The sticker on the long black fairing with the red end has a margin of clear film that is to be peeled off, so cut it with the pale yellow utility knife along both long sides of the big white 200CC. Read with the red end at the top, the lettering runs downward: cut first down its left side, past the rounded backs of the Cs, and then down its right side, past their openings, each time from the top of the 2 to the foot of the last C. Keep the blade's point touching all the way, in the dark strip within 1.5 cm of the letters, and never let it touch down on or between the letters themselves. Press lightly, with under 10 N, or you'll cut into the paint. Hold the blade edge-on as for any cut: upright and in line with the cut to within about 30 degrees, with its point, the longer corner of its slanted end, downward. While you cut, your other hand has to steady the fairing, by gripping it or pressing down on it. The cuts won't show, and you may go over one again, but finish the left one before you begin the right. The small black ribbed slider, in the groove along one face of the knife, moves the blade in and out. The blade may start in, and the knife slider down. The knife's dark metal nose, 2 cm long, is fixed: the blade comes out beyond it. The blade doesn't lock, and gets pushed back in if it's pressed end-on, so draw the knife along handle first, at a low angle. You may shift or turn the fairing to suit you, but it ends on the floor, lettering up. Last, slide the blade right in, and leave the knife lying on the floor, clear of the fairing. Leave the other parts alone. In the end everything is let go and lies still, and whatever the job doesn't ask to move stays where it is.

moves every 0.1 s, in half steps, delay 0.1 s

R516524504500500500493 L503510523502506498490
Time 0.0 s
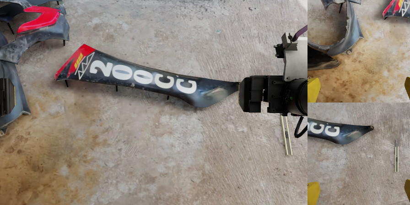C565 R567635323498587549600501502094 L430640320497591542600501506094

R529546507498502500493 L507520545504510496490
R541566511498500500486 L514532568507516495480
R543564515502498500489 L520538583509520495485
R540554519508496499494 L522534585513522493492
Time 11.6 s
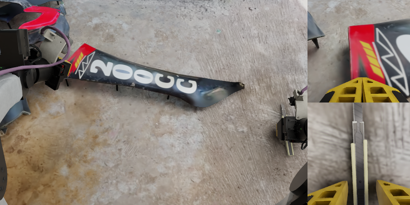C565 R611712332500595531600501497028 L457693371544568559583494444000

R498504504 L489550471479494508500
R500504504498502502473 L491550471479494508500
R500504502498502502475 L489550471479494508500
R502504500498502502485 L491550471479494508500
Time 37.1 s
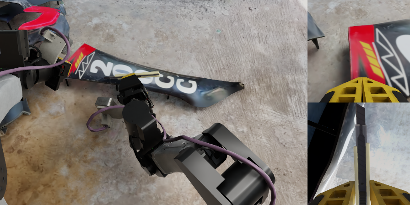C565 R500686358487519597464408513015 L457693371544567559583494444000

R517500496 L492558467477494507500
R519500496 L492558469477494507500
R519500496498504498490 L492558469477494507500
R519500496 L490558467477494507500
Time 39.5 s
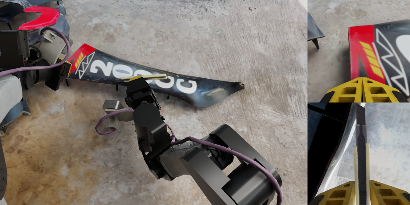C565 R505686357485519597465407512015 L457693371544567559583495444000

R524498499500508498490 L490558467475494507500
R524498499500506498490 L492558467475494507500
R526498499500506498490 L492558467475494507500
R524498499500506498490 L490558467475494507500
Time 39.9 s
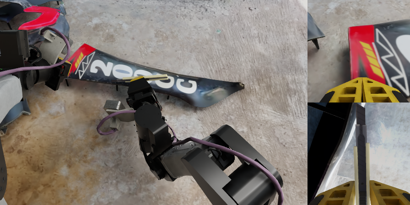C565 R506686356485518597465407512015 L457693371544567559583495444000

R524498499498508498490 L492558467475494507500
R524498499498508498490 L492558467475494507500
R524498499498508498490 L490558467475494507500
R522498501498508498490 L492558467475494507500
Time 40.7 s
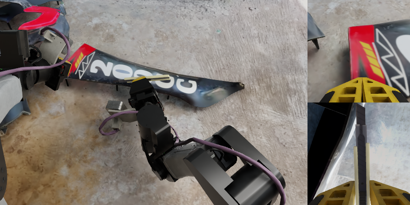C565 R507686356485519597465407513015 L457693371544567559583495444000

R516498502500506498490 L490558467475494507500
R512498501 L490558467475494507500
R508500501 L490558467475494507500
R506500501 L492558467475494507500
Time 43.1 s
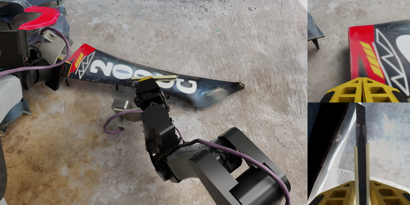C565 R511685356490518598464408514015 L457693371544567559583495444000

R496502498 L492558467475494507500
R496502498500496504490 L490558467475494507500
R496502496500494504490 L490558467475494507500
R496502496500494504490 L492558467475494507500
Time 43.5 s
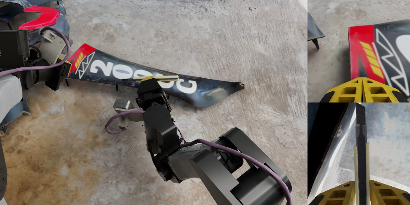C565 R512685356491518598464408514015 L457693371544567559583495444000

R494502497498494504490 L492558467475494507500
R492502497498494504490 L490558467475494507500
R492502497498494504490 L492558469475494507500
R492502497498492504490 L492558467475494507500
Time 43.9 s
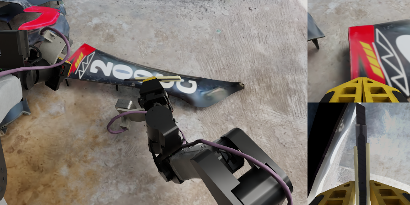C565 R514685356492518598464408514015 L457693371544567559583495444000

R492502497498492504490 L490558467475494507500
R493502495498492504490 L490558467475494507500
R491502495500492504490 L492558467475494507500
R491502495499492506490 L490558467475494507500
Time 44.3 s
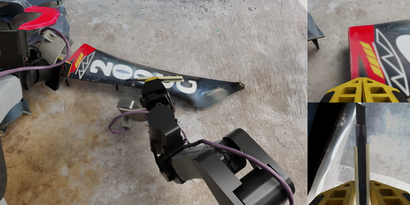C565 R515686356493518598464408515015 L457693371544567559583495444000

R488502497499490506490 L490558469475494507500
R486502496499490506490 L492558467475494507500
R486502496499490506490 L492558467475494507500
R486502496497490506490 L492558467475494507500
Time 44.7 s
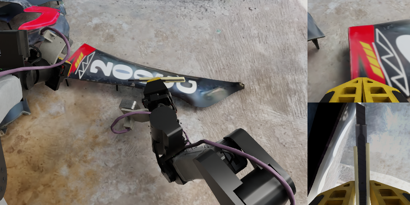C565 R516686356493518598464408514015 L457693371544567559583495444000

R486502496497490506490 L490558467475494507500
R486502496497490506490 L490558467475494507500
R489502495499490506490 L490558467475494507500
R489502495499490506490 L492558467475494507500
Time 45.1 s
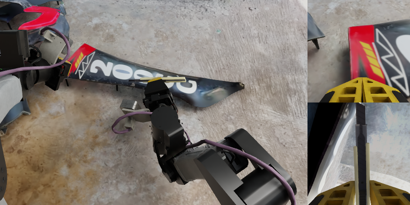C565 R517686356493518598464408514015 L457693371544567559583495444000

R487502494499490506490 L492558467475494507500
R484502496498490504490 L490558467475494507500
R484502496498490504490 L490558467475494507500
R484502496498490504490 L492558467475494507500
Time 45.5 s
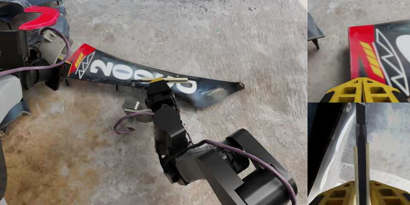C565 R518686355494518598465408515015 L457693371544567559583495444000

R484502496499488506490 L490558467475494507500
R485502494499488506490 L490558467475494507500
R485502494499488506490 L492558467475494507500
R482502496499488506490 L492558467475494507500
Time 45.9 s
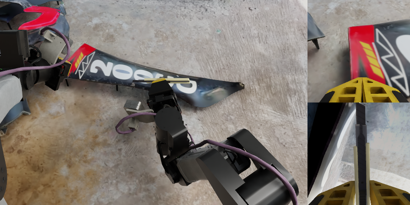C565 R520686355494518598465408515015 L457693371544567559583495444000

R482502496499488506490 L490558467475494507500
R482502496497488506490 L490558467475494507500
R482502496497488506490 L492558467475494507500
R482502496497488506490 L492558467475494507500
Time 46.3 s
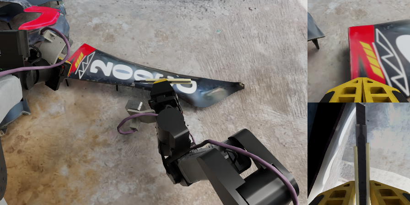C565 R521686355495518598465407515015 L457693371544567559583495444000

R482502496499488506490 L492558467475494507500
R482502496499488506490 L490558467475494507500
R483502494499488506490 L490558467475494507500
R480502496499488506490 L492558467475494507500
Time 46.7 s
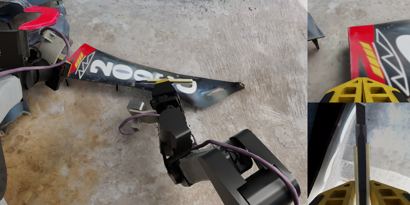C565 R522687355495518598465407515015 L457693371544567559583495444000

R480502496499486506490 L492558467475494507500
R480500496499486506490 L490558469475494507500
R478500495499486506490 L490558467475494507500
R476500495500488504490 L492558467475494507500
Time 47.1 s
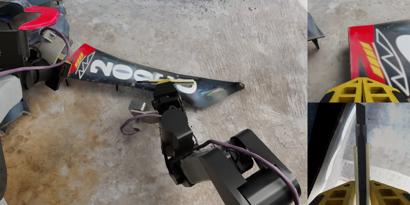C565 R522687355495518598466407515015 L457693371544567559583495444000

R474500495500488504490 L492558467475494507500
R474500497499488506490 L490558467475494507500
R476500497499488506490 L490558467475494507500
R478500497500488504490 L492558467475494507500
R480500498500490504490 L492558467475494507500
R500500500500500500490 L490558467475494507500
R500500500500500500490 L490558467475494507500
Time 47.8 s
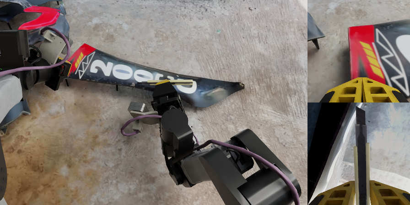C565 R522687355492519598465407515015 L457693371544567559583495444000

L490558467475494507500
L492558467475494507500
R508496501502500502490 L492558467475494507500
R512496501504500504490 L490558467475494507500
R516492502505500507490 L490558467475494507500
R520490502505502507490 L492558467475494507500
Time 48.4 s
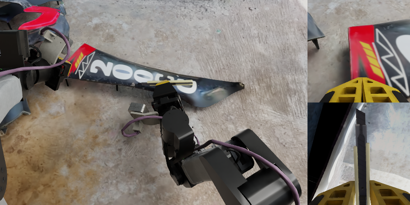C565 R522688354490519598466407515015 L457693371544567559583495444000

R518488504507502507490 L492558467475494507500
R518482504509504505490 L490558467475494507500
R519476506511506505490 L492558467475494507500
R519470508513506508490 L490558467475494507500
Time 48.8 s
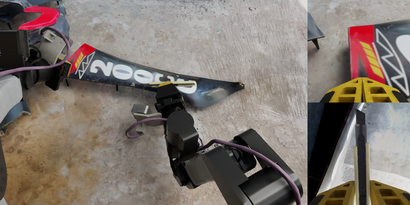C565 R523688354489519598468406514015 L457693371544567559583495444000

R521466511513506508490 L490558467475494507500
R519464510515506508490 L490558467475494507500
R521464511515506508490 L490558467475494507500
R527462509517508508490 L490558467475494507500
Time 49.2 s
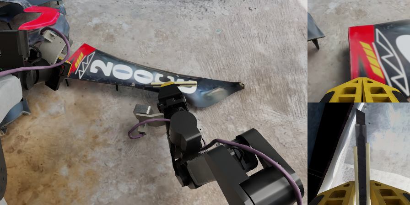C565 R524688354488519598468406514015 L457693371544567559583495444000

R529462507517508510490 L490558467475494507500
R523460509517506508490 L492558467475494507500
R521460509517506508490 L492558467475494507500
R521460509517506508490 L490558467475494507500
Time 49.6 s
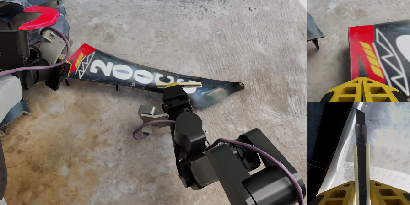C565 R527689354489518598469406514015 L457693371545567559583495444000

R525460507517506508490 L490558467475494507500
R525460507517506506490 L490558467475494507500
R525460507517504506490 L490558467475494507500
R525460507517504506490 L490558467475494507500
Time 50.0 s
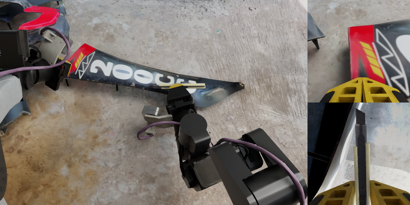C565 R530689353489518598470406514015 L457693371545567559583495444000

R525460507517504506490 L492558467475494507500
R523458507517504506490 L492558467475494507500
R523458509517506506490 L490558467475494507500
R523458507517506506490 L490558467475494507500
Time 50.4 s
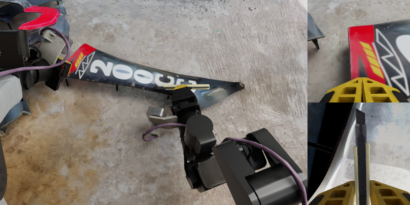C565 R533690353488518598470406514015 L457693371545567559583495444000

R525456507517506506490 L492558467475494507500
R527456507519506506490 L492558467475494507500
R527456507517506506490 L490558467475494507500
R527456507518506504490 L490558467475494507500
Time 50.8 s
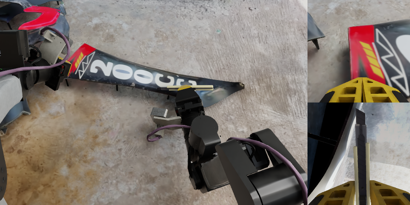C565 R535690352488518598471405514015 L457693371545567559583495444000

R525456507518506504490 L490558467475494507500
R527456507518506504490 L492558467475494507500
R527458507518506504490 L490558467475494507500
R527458507518506504490 L492558467475494507500
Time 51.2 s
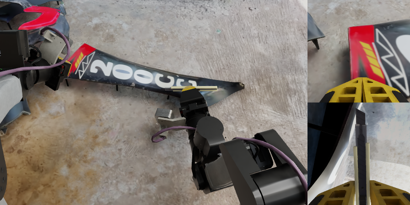C565 R538690352488518598471405514015 L457693371545567560583495444000

R527458507518506502490 L490558467475494507500
R527458507518506502490 L490558467475494507500
R527458507518508502490 L492558467475494507500
R528458505518508502490 L490558467475494507500
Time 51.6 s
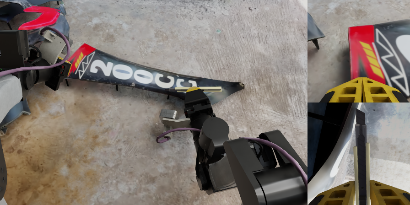C565 R541690352488518598471405514015 L457693371545567559583495444000

R528460505518508502490 L490558467475494507500
R530460505516508502490 L492558467475494507500
R529460507516508500490 L492558467475494507500
R529462507516508500490 L490558467475494507500
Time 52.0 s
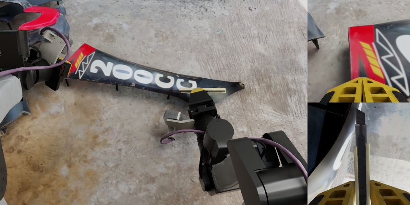C565 R543691351489518598471405514015 L457693371545567560583495444000

R528462505516508500490 L490558467475494507500
R528462505516508500490 L490558467475494507500
R528464505514508500490 L492558467475494507500
R530464505514508500490 L492558467475494507500
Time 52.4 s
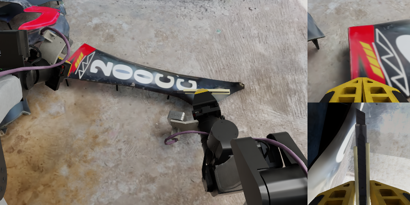C565 R546691350490518598471405515015 L457693371545567560583495444000

R530464505514508500490 L490558467475494507500
R528466505514508498490 L490558467475494507500
R526466505514508498490 L492558467475494507500
R528466505514510498490 L492558467475494507500
